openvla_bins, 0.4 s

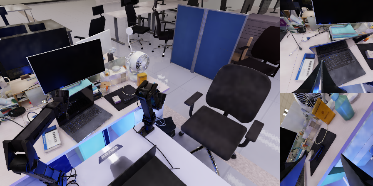R 56 39 1291, -47 -25 85, 62 59 52, 87. L -480 80 949, -49 3 87, 80 -38 46, 0. Camera 1124, 0 -79 -62

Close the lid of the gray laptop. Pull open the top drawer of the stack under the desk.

156 151 151 101 112 153 255 106 103 148 111 139 124 0
